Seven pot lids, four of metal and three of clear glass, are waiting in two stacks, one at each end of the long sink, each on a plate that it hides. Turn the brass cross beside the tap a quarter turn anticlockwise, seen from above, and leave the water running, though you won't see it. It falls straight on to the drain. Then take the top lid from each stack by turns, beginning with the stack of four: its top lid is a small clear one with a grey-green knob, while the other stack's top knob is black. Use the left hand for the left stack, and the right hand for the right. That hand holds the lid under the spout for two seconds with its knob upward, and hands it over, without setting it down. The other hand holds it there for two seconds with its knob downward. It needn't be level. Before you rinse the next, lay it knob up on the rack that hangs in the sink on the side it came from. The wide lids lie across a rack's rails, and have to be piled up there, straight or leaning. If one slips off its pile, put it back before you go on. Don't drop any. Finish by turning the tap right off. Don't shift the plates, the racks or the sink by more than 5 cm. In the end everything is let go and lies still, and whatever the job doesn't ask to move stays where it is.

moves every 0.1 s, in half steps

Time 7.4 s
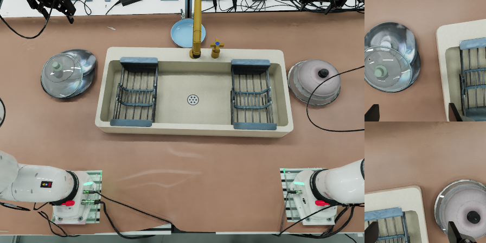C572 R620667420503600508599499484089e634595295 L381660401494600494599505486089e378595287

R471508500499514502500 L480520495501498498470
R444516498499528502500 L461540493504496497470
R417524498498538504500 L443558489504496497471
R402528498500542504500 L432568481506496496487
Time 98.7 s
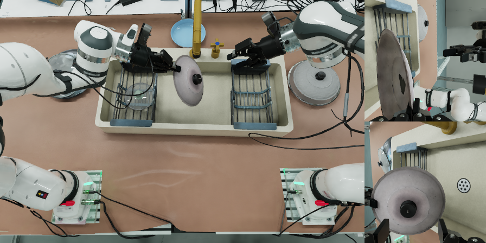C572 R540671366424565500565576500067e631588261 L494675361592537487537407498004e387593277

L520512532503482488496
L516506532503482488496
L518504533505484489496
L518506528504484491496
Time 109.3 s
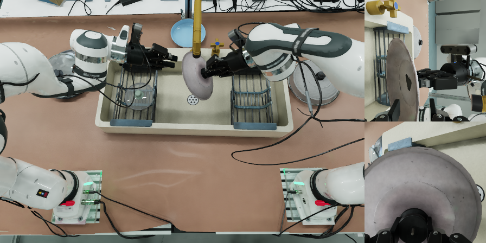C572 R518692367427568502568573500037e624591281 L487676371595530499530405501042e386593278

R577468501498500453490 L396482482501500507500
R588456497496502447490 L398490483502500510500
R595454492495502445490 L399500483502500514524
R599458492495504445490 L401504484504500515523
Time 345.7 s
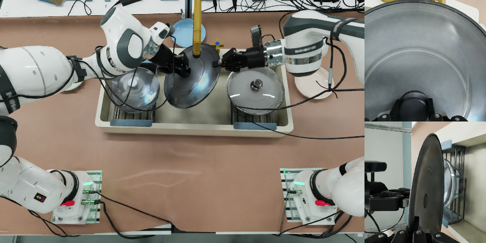C572 R524676367406535501535594500011e631589277 L499690368562578500578438500038e393595279

R500502500500500500538
R502508496500500500525
R505512494498500499512 L503496504
R505512494 L503494504
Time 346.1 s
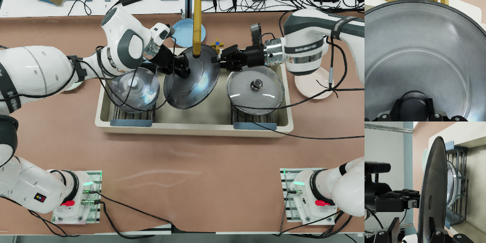C572 R523675368406535501535594501042e631589277 L499691367562579499579438500038e393595280

R505512494 L503494504
R505512494 L504494502
R504508497 L502494501
R503504499
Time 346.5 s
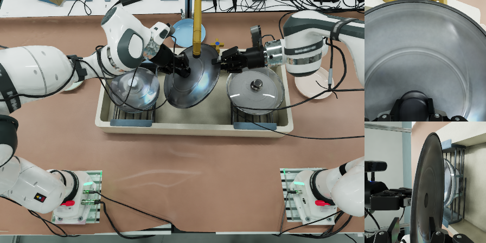C572 R524676367407536501536593500042e631589277 L499690368562579500579438500038e393595280

hold
hold
R526490501
R551480500
R575472500
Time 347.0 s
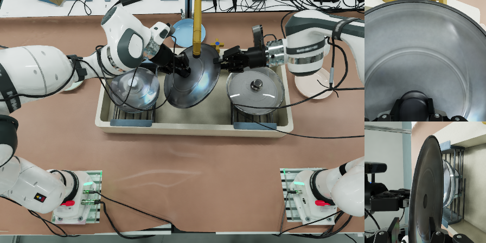C572 R527676368406535501535594499042e632589276 L499690368562579499579438500038e393595280

R591464494502500496500
R595464505502500487500 L471492500502500510490
R591470514501500478500 L444486502501500521490
R564484533501500465536 L417478503501500531490
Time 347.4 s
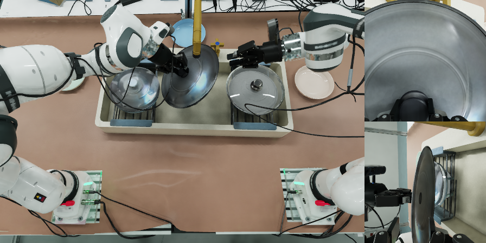C572 R539673370409541502541591500043e636588272 L496690368558582499582442498038e392594279

R540500552501500456536 L404468501500498538490
R512516572502502450535 L399464499499496539490
R490524586503502446522 L399468499502496538490
R477534595504502444508 L399478499500496538490
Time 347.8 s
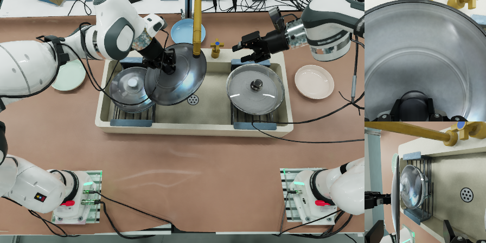C572 R544673376421561502561579500079e636589272 L481686369541591498591459498038e389593275

R471544604504502444500 L398486500501496536490
R468546609503502446500 L399498503500496533490
R468546611503502446500 L401506504501496531490
R468544611505504447500 L401514504502496529490
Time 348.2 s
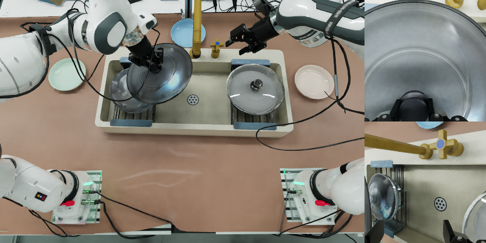C572 R542679387441581502581559500079e628591282 L467686370526597498597474498038e387592273

R466540610504504449500 L403518505502498529490
R465538607504502449500 L402520502501498527490
R465536603502500448500 L400522501501498527490
R467534604502500448500 L401528500501496527490
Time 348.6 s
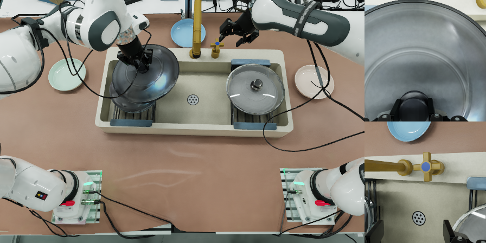C572 R539685399465594504594535500079e619597293 L454689371513599496599487498038e386592274

R467534606502502448500 L402534498503496526490
R470536610502502448500 L412550494502498523490
R470536610503502446500 L422562492503498521490
R476528588503502461500 L445572490504498515490
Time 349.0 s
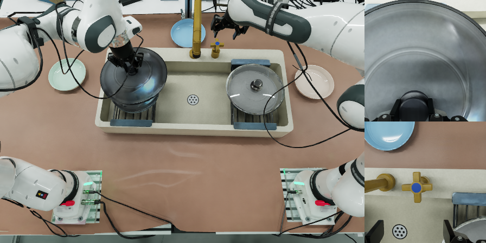C572 R537689410489599504599511500079e609607305 L441695372503600495600497498038e386592274

R477518567505502476500 L466576493504498511490
R485510546504502486500 L482570496506498507490
R497500530503502493500 L489564499506498505490
R501492521503502495500 L493554501506498505490
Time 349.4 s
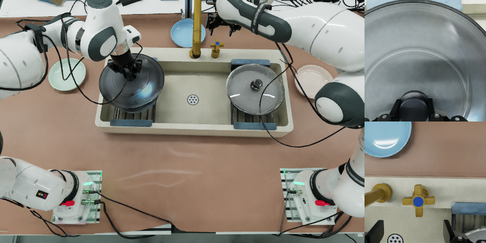C572 R534692415495600504600505500079e603615311 L439704371501600495600499499038e386592276

R503492517504502495500 L495544502505500504490
R500498513 L496534500505500504490
R498504510 L497530501505500503490
R497508505 L497528501507500503490
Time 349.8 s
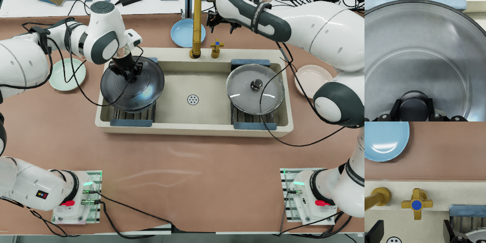C572 R535690416497600506600503499079e603615311 L438709371500600495600500499038e387593278

R497508501 L497530501507500503490
R498504499 L496530498505500503490
L496528498505500503490
R499496497 L496522498
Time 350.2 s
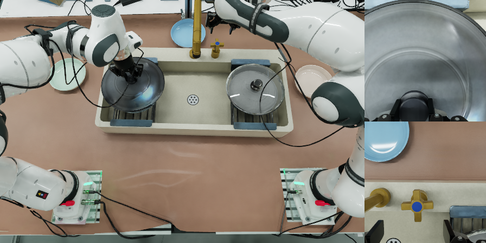C572 R535692417497600506600503499079e602616312 L438711371500600495600499499038e387593278

R501496498 L498516499505500503490
L498512499505500503490
L498510499505500503490
L499508497
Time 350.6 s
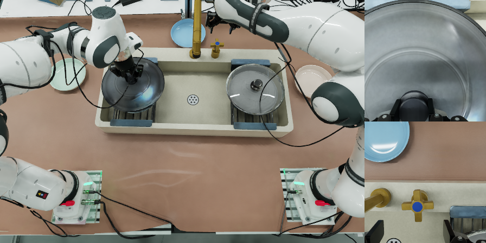C572 R534691417497600506600503499079e602616312 L438713371500600497600500499038e387593279

L500506496
hold
L497502496
L495502496
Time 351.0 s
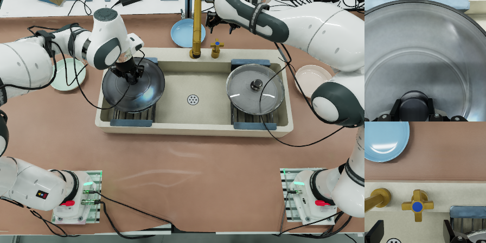C572 R534691417497600506600503499079e602616312 L439713371499600498600501499038e387593279

L495502496
L495502496
L495502497
L495502497
L495502497
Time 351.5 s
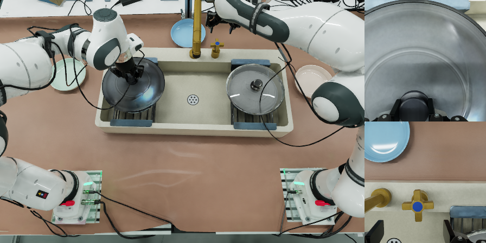C572 R534691417497600506600503499079e602616312 L438713371500600498600500499038e387593278

L497502496
L497502496
hold
hold
hold
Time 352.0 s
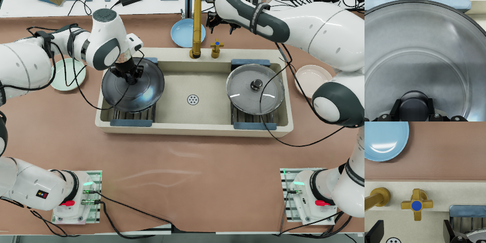C572 R535691416497600506600503499079e602616311 L438713371499600498600500499038e387593278

hold
hold
hold
R496526503500496500500 L499502497499500502527
